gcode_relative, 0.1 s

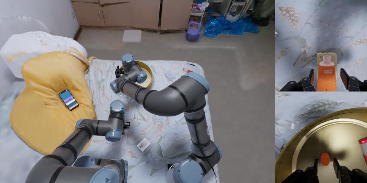R 629 70 42, 11 -2 -99, 99 9 11, 38. L 265 128 42, -2 7 -100, 1 100 7, 61. Camera -101 -11 1077, 54 2 -84, 4 -100 0

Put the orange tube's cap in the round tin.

T1 G91 G1 X-3.3 Y0.6 Z25.4 A-0.1 B0.2 C0.0 S78.1
T2 G91 G1 X0.2 Y-1.4 Z16.5 A0.0 B0.0 C0.0 S87.6
